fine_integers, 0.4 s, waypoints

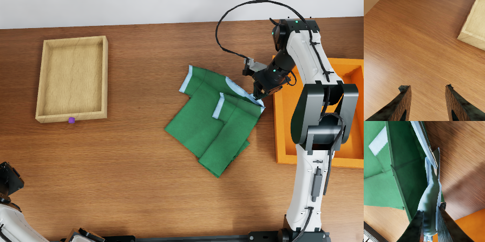R 414 -213 78, -21 31 -93, 49 -79 -37, 11. L 193 470 156, 60 35 -72, 51 -86 1, 39. Camera 15 10 903, 37 1 -93, -3 -100 -2
41445,-21317,7803,-26679,-7607,1730,1145,19317,46987,15551,-26465,-7325,-10800,3923

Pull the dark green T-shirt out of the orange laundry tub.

41477,-21332,7792,-26689,-7613,1726,0,19321,46993,15565,-26462,-7325,-10799,3832
